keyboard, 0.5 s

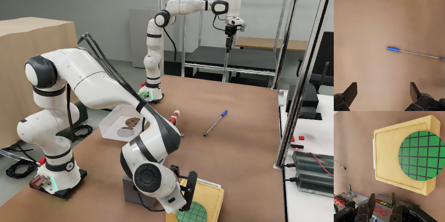R 33 685 671, 26 73 63, -27 68 -68, 34. L 427 406 1647, 2 100 0, -37 1 -93, 90. Camera 890, 0 47 88, 100 0 0

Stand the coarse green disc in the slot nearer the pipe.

R> d4 f38 s59 i11 e4 l5
